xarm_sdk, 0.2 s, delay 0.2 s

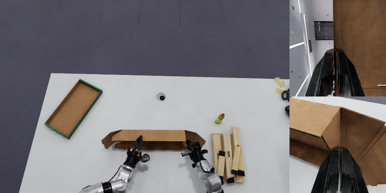R 314 -148 115, 84 27 -48, 30 -96 -3, 0. L 323 74 147, 93 -36 -3, -4 -1 -100, 3. Camera 42 37 1137, 45 2 -89, 1 -100 -2
right.set_servo_cartesian([313.9, -148.1, 114.8, -176.9, -61.4, 14.5])
right.set_gripper_position(0)
left.set_servo_cartesian([322.7, 73.6, 147.0, -91.8, -1.1, -110.8])
left.set_gripper_position(25)

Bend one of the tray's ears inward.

right.set_servo_cartesian([288.9, -168.3, 109.6, -177.6, -61.9, 19.1])
left.set_servo_cartesian([322.9, 74.4, 142.3, -93.1, -1.4, -110.5])
left.set_gripper_position(0)
